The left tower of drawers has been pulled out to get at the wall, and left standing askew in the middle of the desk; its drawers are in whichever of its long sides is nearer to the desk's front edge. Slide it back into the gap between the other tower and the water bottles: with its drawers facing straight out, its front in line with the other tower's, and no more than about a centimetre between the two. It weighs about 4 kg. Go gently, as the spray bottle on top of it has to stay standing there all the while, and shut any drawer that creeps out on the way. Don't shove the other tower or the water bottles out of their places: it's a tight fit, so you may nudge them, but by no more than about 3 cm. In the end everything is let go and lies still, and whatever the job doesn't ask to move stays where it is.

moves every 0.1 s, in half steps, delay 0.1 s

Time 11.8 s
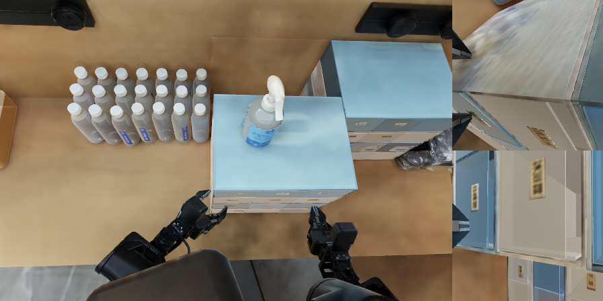C568 R577712284499551586600500501000e603628178 L507712292563551559569499427061e424685194

R497494549 L492494552
R496492551 L493494554
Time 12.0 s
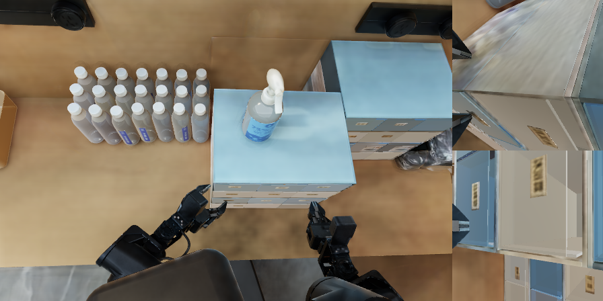C568 R577712288500551586600500501000e604630180 L507712296563551559569499427061e425685197

R496492553 L493494556
R497492555e504534522 L495494555e497494547
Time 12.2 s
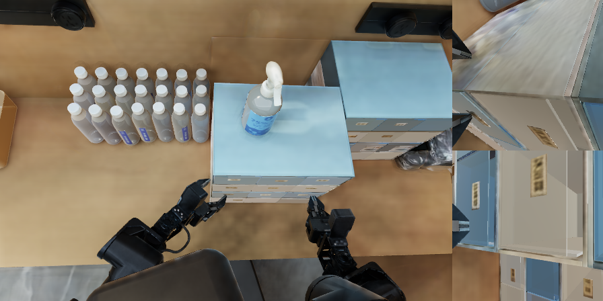C568 R577712292500551586600500501000e605632183 L507712301563551559569499427061e425685201

R497492555e502534521 L495494555e495494548
R499492554 L493494554
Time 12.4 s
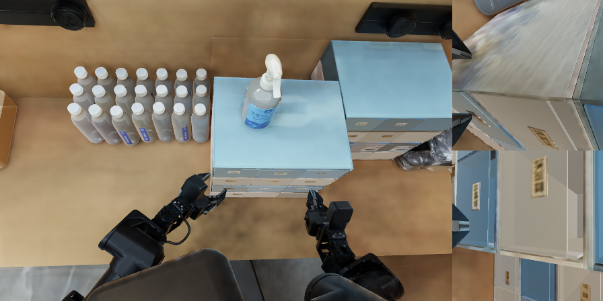C568 R576712297499551586600500501000e605635185 L507712305563551559569499427061e426685205

R499492554 L496494553
R499494554 L496494553
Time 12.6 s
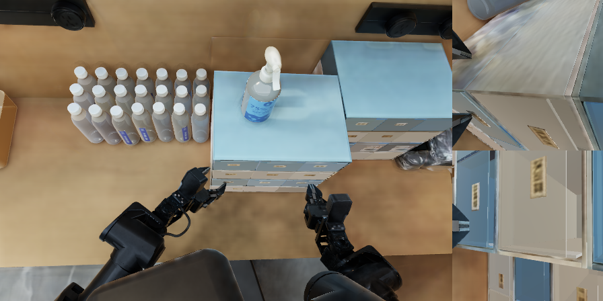C568 R577712301499551586600500501000e606638188 L507712309563551559569499427061e426684209

R499492554 L496494553
R499492554 L496494553e495486546
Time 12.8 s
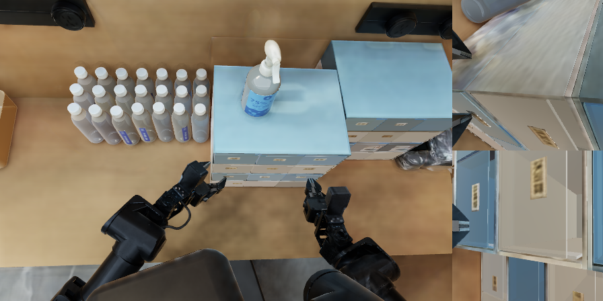C568 R576712306499551586600500501000e607640191 L507712314563551559569499427061e427683213

R499492554 L496494553e493484548
R499494554 L493494554
